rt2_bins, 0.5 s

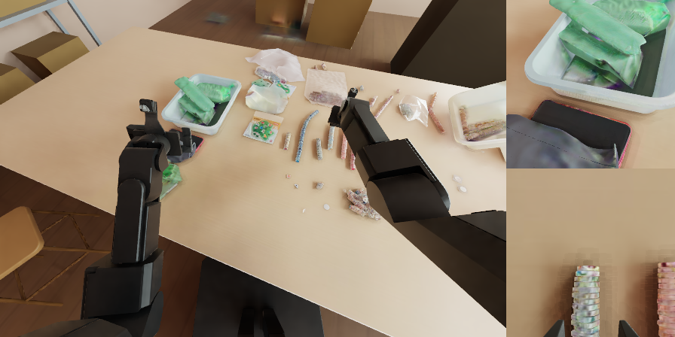R 731 -330 48, 47 -17 -87, -34 -94 -1, 28. L 561 265 196, 91 8 -41, 4 -99 -12, 99. Base. Camera 218 25 562, 50 0 -86, -1 -100 0

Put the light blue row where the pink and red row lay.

0 128 130 125 128 129 128 181 128 128 128 128 128 128 3 128 128 128
